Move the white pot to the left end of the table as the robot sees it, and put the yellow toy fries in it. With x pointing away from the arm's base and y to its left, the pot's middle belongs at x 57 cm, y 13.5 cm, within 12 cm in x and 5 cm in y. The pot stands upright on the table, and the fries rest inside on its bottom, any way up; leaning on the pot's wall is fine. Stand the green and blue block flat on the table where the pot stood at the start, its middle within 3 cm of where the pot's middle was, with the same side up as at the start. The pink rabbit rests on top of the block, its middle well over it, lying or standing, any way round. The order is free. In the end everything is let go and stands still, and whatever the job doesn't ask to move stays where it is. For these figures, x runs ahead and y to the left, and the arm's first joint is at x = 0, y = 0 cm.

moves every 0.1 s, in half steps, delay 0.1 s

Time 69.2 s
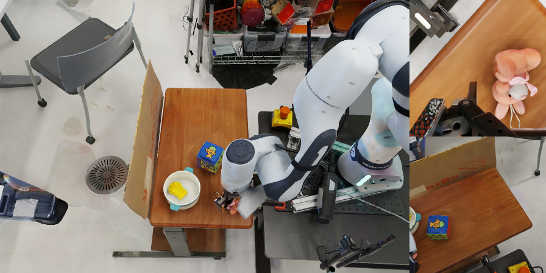C559 R526770346500600500428500430070e598618371

R480520503502500501460
R483508503502500501460
R485502504502500501460
R488500503502500501460
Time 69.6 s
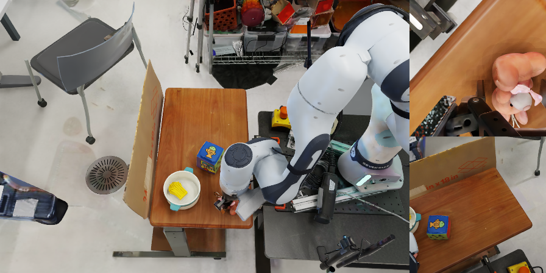C559 R526774346500600500429500430052e595620371

R488500503502500501460
R488500503502500501463
R490502503500500500469
R493502500501500498470
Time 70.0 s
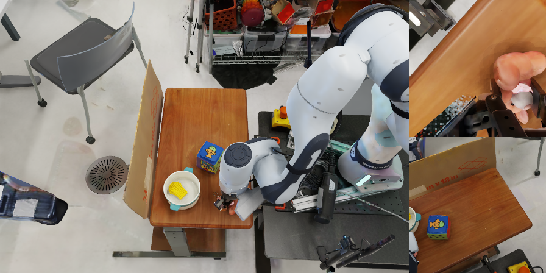C559 R525774347500600500428500430031e595620371

R501482498501500498470
R507462500
R512416501
R515372503
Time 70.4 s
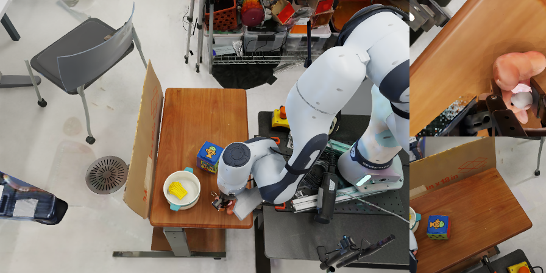C559 R523773346499600500428499430030e596620371

R510348520
R508342533
R494360580498500496476
R479384621496500495476
